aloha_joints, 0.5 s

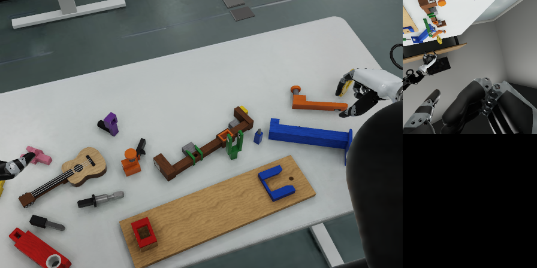R joints 44 -58 31 94 -73 1 -29, 483 -271 134, 25 71 -66, 96 -26 9, 46, tips -47 116 181, -50 182 196, -52 124 145, -72 130 134, -91 136 124. L joints -33 81 -31 -100 32 21 -13, 453 363 294, 50 -85 -15, 84 45 29, 93, tips 48 86 183, 48 209 188, 55 125 144, 76 130 135, 96 133 126. Camera -14 172 858, 56 -15 -82, -26 -97 0
[-0.580, 1.414, -0.542, -1.753, 0.567, 0.373, -0.235, 1.00, 0.048, 0.086, 0.183, 0.048, 0.209, 0.188, 0.055, 0.125, 0.144, 0.076, 0.130, 0.135, 0.096, 0.133, 0.126, 0.769, -1.017, 0.537, 1.645, -1.282, 0.017, -0.514, 0.50, -0.047, 0.116, 0.181, -0.050, 0.182, 0.196, -0.052, 0.124, 0.145, -0.072, 0.130, 0.134, -0.091, 0.136, 0.124]

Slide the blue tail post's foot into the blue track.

[-0.580, 1.414, -0.542, -1.753, 0.567, 0.373, -0.235, 1.00, 0.048, 0.086, 0.183, 0.048, 0.209, 0.188, 0.055, 0.125, 0.144, 0.076, 0.130, 0.135, 0.096, 0.133, 0.126, 0.842, -0.843, 0.437, 1.569, -1.408, 0.101, -0.674, 0.47, -0.047, 0.116, 0.181, -0.050, 0.182, 0.196, -0.052, 0.124, 0.145, -0.072, 0.130, 0.134, -0.091, 0.136, 0.124]
